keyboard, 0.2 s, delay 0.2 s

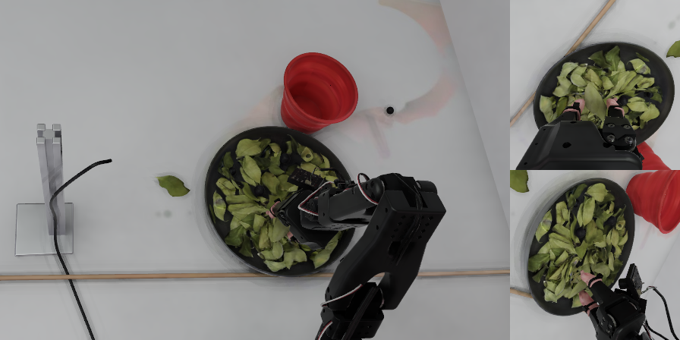R 237 687 253, -2 98 19, -73 -14 67, 27. Camera 753, 25 87 42, 96 -27 0

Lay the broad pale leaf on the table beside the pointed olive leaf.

> a24 w4 k1 q20 x2
